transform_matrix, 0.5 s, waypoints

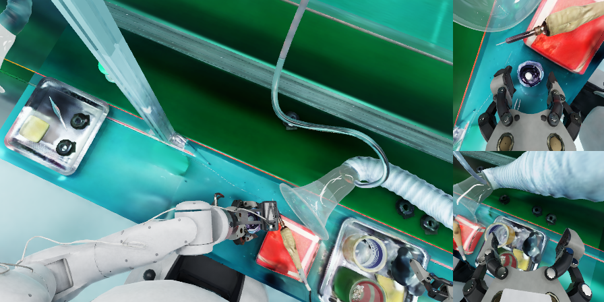R 349 -444 173, 73 32 -61, 38 -92 -2, 121. L 261 -39 44, 29 -49 -82, -89 -46 -4, 67. Camera 231 25 907, 20 9 -98, 40 -92 0
right matrix: 0.568 0.383 0.728 0.349 0.216 -0.923 0.318 -0.444 0.794 -0.023 -0.607 0.173; gripper: 0.121
left matrix: 0.357 -0.890 0.285 0.261 -0.742 -0.455 -0.492 -0.039 0.568 -0.036 -0.822 0.044; gripper: 0.067

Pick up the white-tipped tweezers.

left matrix: 0.285 -0.944 0.169 0.251 -0.844 -0.330 -0.423 0.056 0.455 -0.022 -0.890 0.080; gripper: 0.068
